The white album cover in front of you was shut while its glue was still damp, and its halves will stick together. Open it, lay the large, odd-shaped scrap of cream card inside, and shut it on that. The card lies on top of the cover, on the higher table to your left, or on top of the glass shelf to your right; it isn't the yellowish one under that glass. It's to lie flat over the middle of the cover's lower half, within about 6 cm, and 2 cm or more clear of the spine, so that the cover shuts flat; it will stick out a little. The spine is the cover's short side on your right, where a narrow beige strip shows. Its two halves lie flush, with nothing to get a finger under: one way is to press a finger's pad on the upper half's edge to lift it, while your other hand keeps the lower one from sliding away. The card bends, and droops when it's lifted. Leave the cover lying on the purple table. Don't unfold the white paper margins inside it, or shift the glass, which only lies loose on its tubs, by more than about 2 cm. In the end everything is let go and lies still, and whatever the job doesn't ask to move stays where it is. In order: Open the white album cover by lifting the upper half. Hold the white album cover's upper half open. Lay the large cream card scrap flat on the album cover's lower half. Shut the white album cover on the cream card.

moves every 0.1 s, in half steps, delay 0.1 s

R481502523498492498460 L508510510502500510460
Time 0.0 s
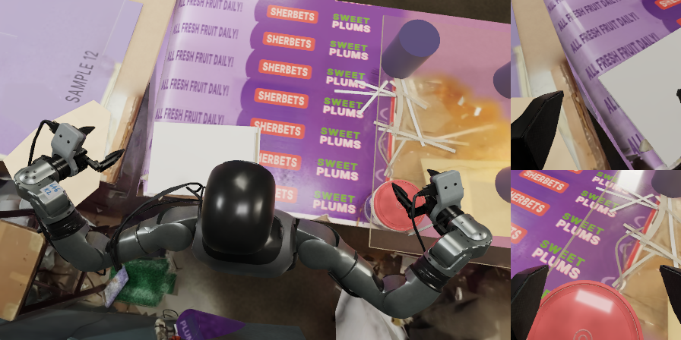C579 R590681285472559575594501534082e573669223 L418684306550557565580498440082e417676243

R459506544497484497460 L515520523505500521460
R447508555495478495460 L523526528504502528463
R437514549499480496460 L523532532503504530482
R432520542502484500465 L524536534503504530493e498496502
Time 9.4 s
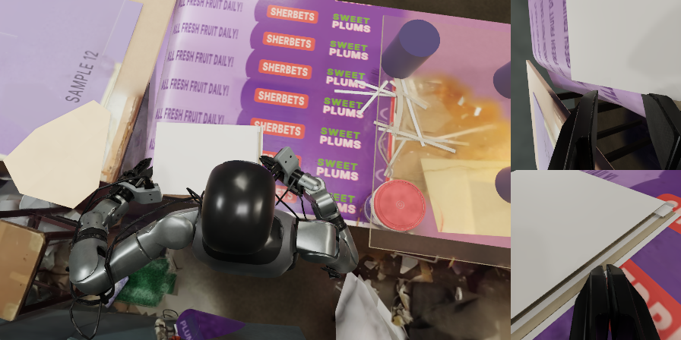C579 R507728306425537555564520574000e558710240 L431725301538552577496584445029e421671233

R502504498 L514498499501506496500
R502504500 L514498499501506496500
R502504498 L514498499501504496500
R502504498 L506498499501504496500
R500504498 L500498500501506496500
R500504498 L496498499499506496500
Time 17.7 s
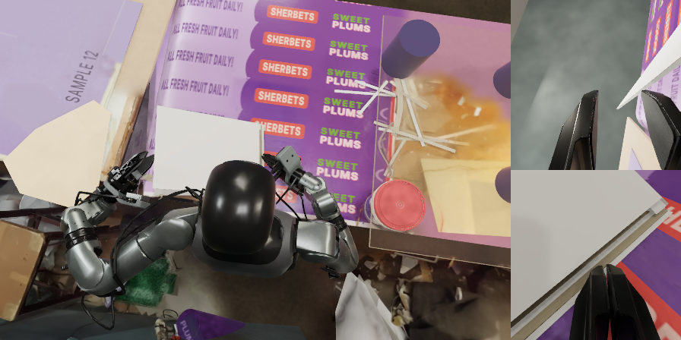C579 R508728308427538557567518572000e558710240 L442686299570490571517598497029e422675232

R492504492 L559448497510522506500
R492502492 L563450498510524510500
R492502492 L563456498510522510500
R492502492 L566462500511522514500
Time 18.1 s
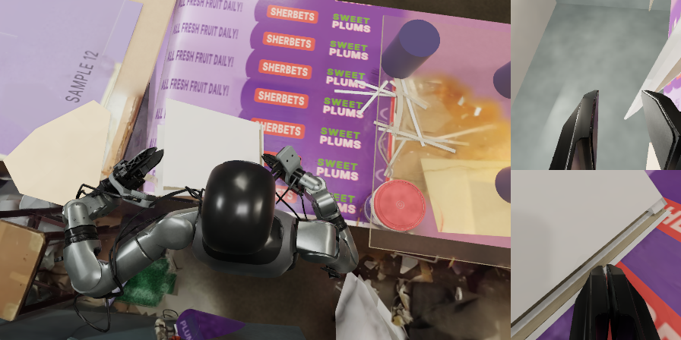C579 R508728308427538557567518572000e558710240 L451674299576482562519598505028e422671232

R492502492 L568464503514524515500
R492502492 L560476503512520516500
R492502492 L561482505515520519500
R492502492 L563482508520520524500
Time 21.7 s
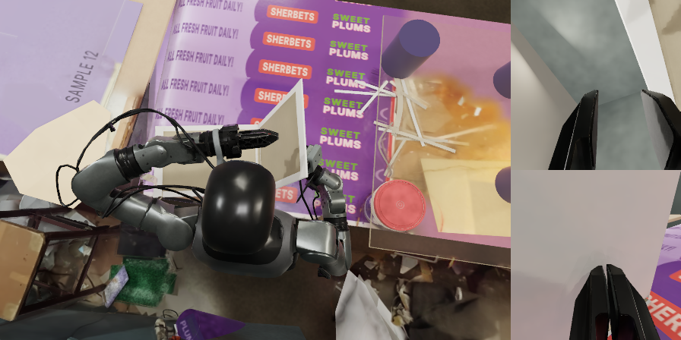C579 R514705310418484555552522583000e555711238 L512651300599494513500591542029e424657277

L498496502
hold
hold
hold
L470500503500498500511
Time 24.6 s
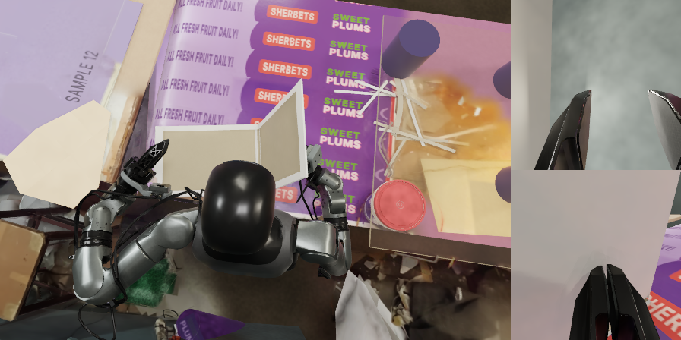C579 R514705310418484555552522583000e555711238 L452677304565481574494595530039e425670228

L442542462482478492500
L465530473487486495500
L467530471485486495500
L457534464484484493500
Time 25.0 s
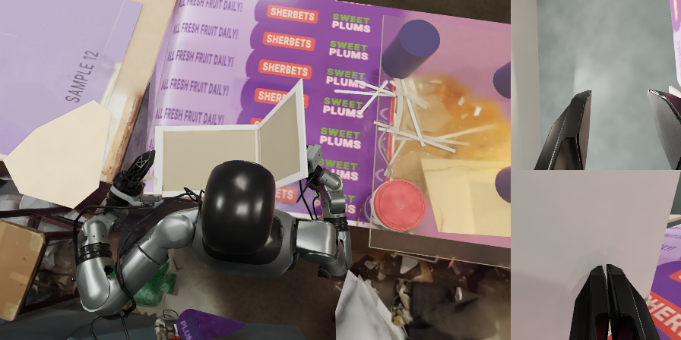C579 R514705310418484555552522583000e555711238 L443682299555485582493597523039e429670223

L443540455482478492500
L464530469486486493500
L466530467484486493500
L457532463484482493500
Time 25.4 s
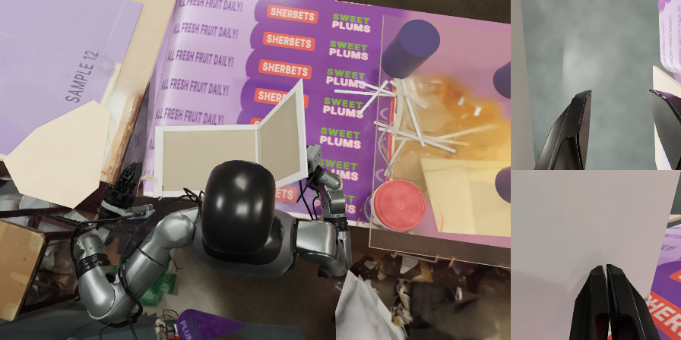C579 R514705310418484555552522583000e555711238 L434687293545489589493598516039e432669220

L442538453482476492500
L464528467486484493500
L464528467486484493500
L457530463484480493500
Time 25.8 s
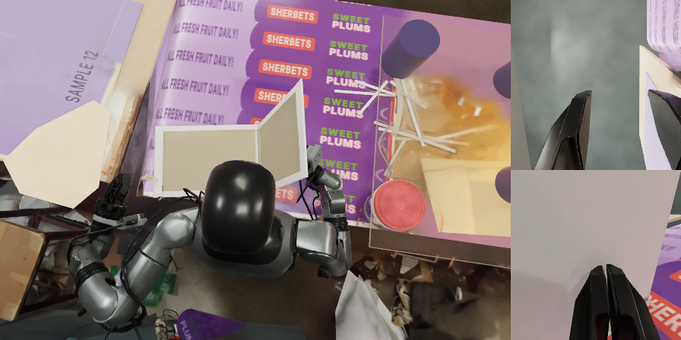C579 R514705310418484555552522583000e555711238 L426692287533493594494599509039e434669218

L442538453482476492500
L462528466486484493500
L460528466487482495500
L455530463486480493500
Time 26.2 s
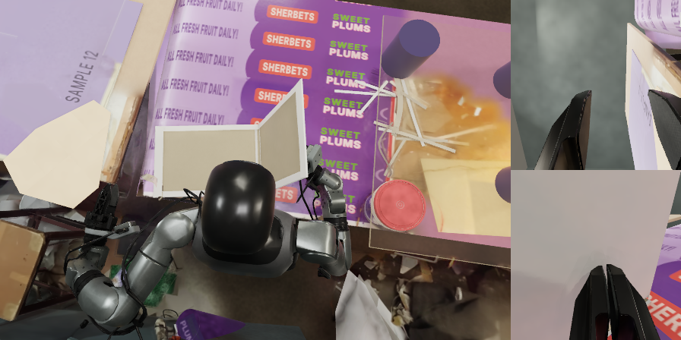C579 R514705310418484555552522583000e555711238 L417697282521498598496600503039e434670218

L441538456484474493500
L462528468488484494500
L460528470488482494500
L452532468486480493500
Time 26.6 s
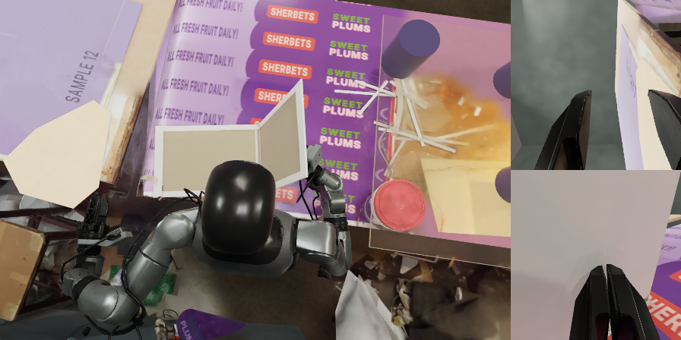C579 R514705310418484555552522583000e555711238 L408702276508503600498600498039e433672219

L440538460486474493500
L434538461487470495500e492524508
L432540462487468495500
L434538463485470495500
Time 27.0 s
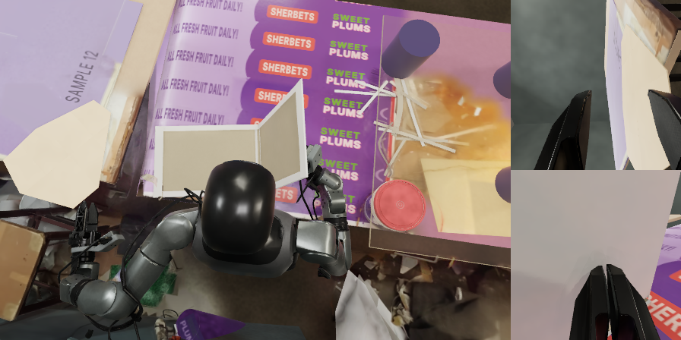C579 R514705310418484555552522583000e555711238 L397708271493507599502600493039e431676220

L433538466485470497500
L432542470485470497500
L437540475485472497500
L434540482483470498500
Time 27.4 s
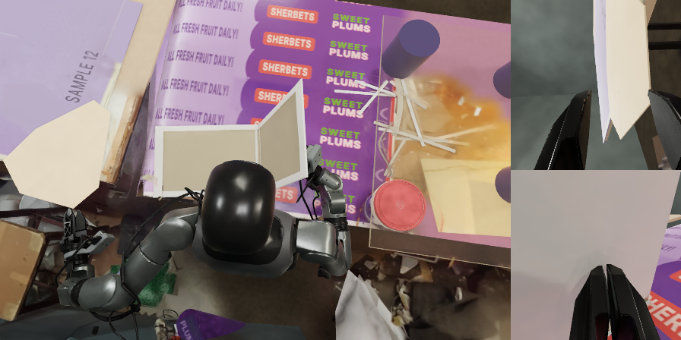C579 R514705310418484555552522583000e555711238 L385715267475512596505599489039e429682224

L434542488484470500500
L441536495486474501500
L459522509488484501500
L476510522492492500500
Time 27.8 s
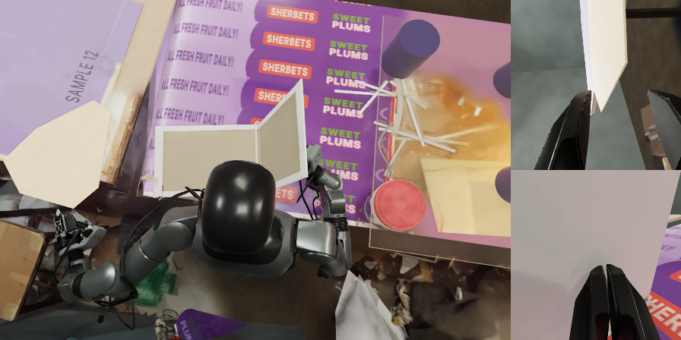C579 R514705310418484555552522583000e555711238 L375722267459518590508598484039e426687229

L485502532
L489496525
L492496520
L494494520
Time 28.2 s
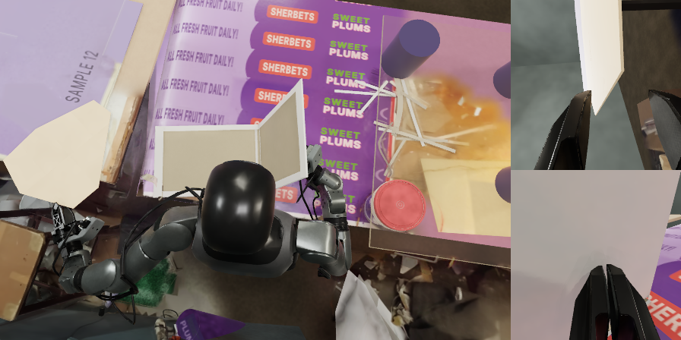C579 R514705310418484555552522583000e555711238 L372724272457519588509598483039e426689231

L496494519
L498494519
L498494517
L497494513
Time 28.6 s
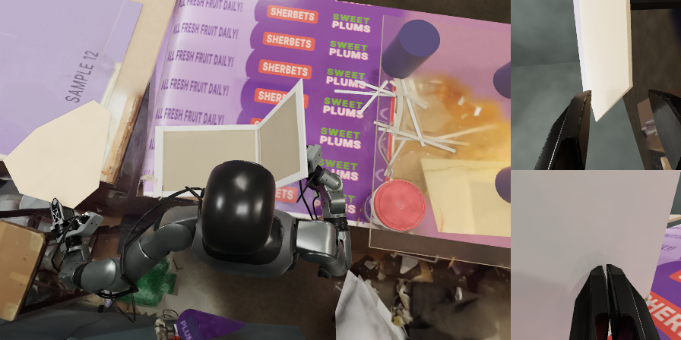C579 R514705310418484555552522583000e555711238 L371724274456520588509598482039e426689231

L497494513
L497492515
L497494513
L498492509
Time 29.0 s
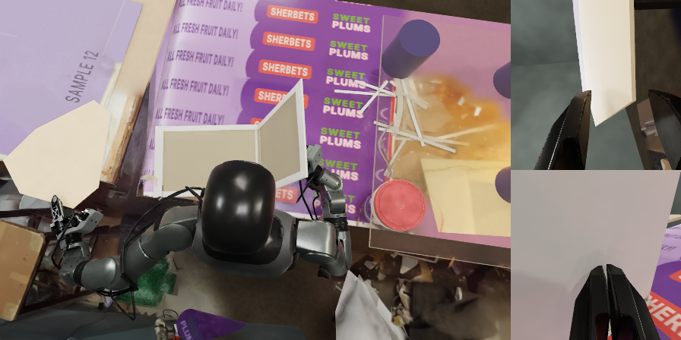C579 R514705310418484555552522583000e555711238 L371724276456520588509598482039e425690232

L499492506
L500494502
L500494502
L500494500
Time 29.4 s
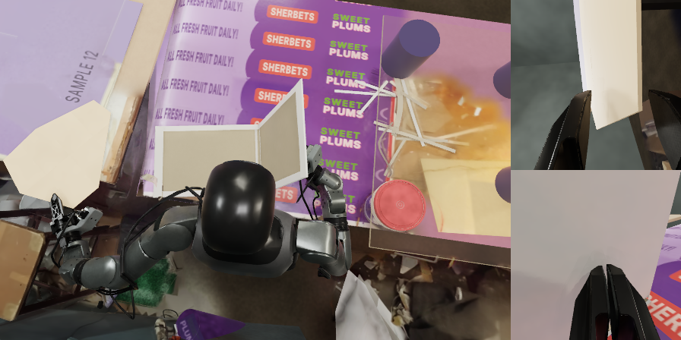C579 R514705310418484555552522583000e555711238 L370724277456520588509598482039e425690233

L500492500
L502494500
hold
hold
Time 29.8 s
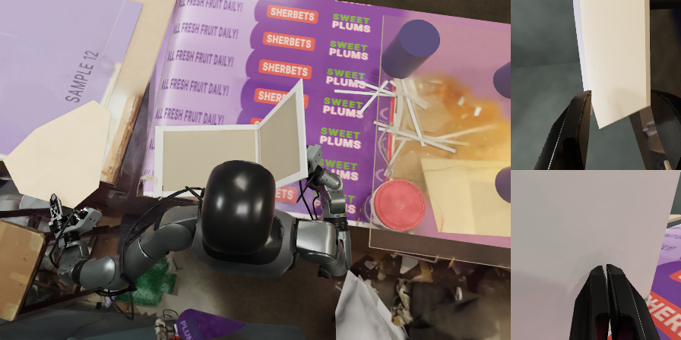C579 R514705310418484555552522583000e555711238 L370723277457520588509598482039e425689232

hold
hold
L500500498498500500460
L500500498498500500461
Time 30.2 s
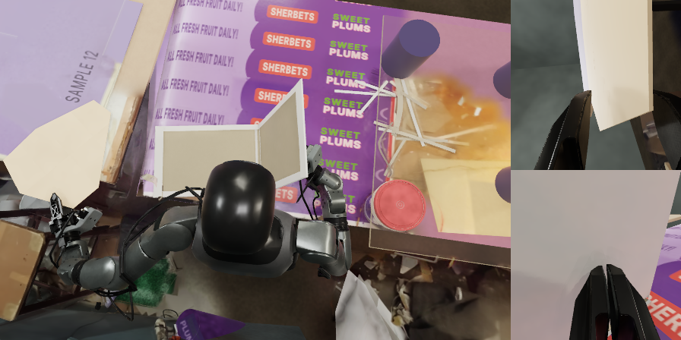C579 R514705310418484555552522583000e555711238 L371723277457521588509598481032e425689232

L500500500500500500476
L500502500500500500491
L500502500500500500491
L500502502500500500491
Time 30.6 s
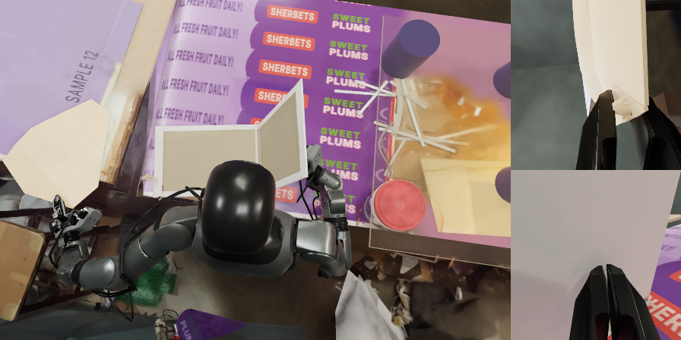C579 R514705310418484555552522583000e555711238 L370723277457520588508598481009e425689232

hold
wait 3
L502456510512502506491
L504410520523504511491
L514374534527510510491
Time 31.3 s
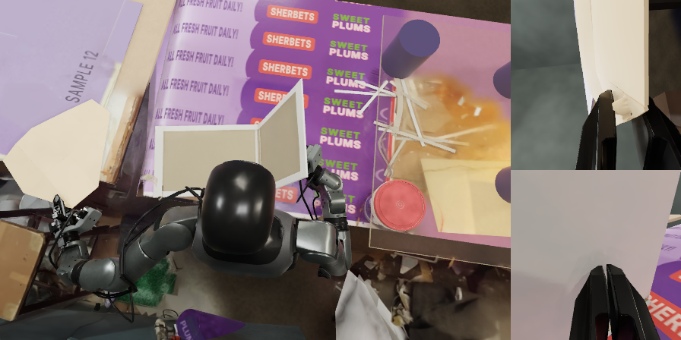C579 R514705310418484555552522583000e555711238 L371720278457519588507598483009e425687231

L522366542522514507491
L529366547517518504491
L531366548517520502491
L531364548517522502491
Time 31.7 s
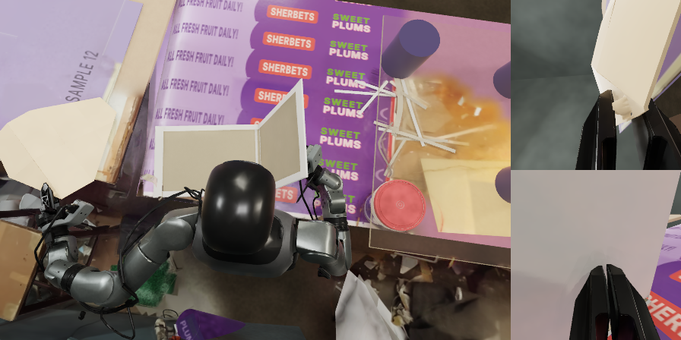C579 R514705310418484555552522583000e555711238 L374700283465510593502599490010e427678225

L533362548517522502491
L550398540513524503491
L567432534511526502491
L576458528506528501491
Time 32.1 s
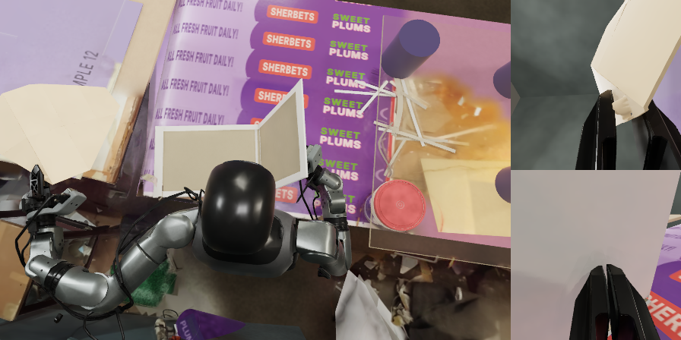C579 R514705310418484555552522583000e555711238 L382682291478506597500600494010e427668225

L579468523504528499491
L581474523504528499491e515498484
L583478522503528497491e515500484
L554480514504518499491
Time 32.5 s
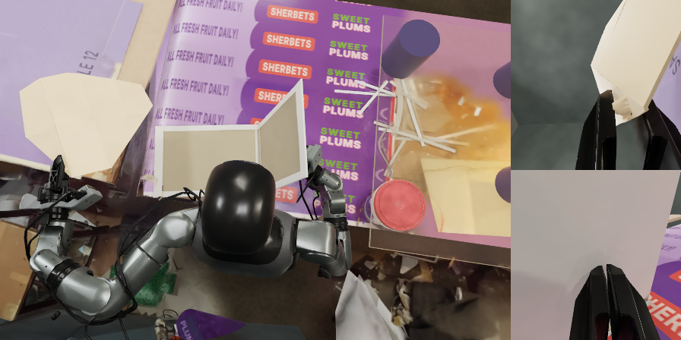C579 R514705310418484555552522583000e555711238 L396679295496507600500600493010e429666223

L556480514504518499491
L565480514502520498491
L578478519502526498491
L553480515503518497491
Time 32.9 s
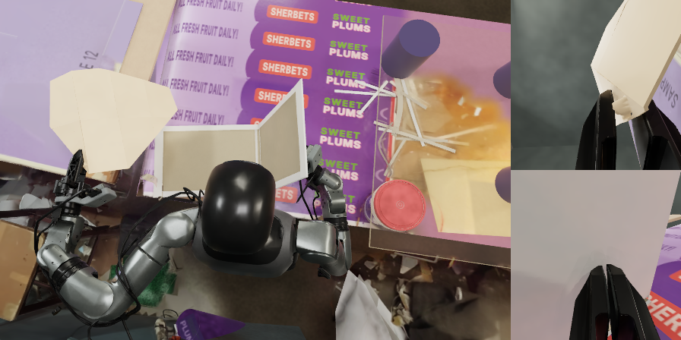C579 R514705310418484555552522583000e555711238 L407678299509508599501600492010e430665222

L554482511503518497491
L566484512503522497491
L581482515503528497491
L554484511504518499491
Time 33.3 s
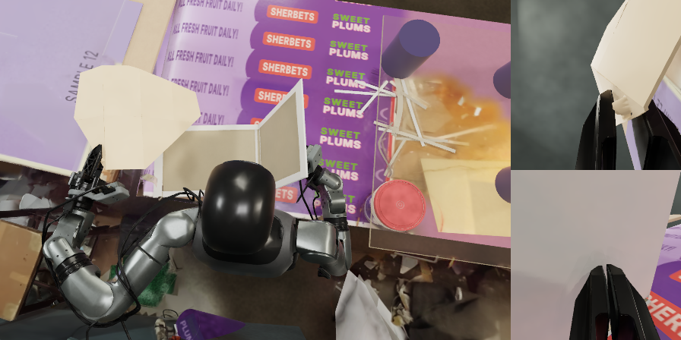C579 R514705310418484555552522583000e555711238 L419677301523508597501600491010e431663222

L554486504504516501491
L566488504506518501491
L582490502506524501491e506516490
L556492502504516501491e505516493
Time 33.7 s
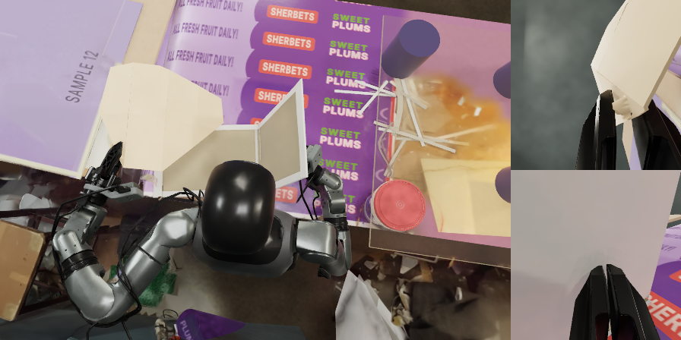C579 R514705310418484555552522583000e555711238 L431676302536507593500600492010e431663221

L554494496507514503491
L562498494507514503491
L580502490509518504491
L549534489499512504491
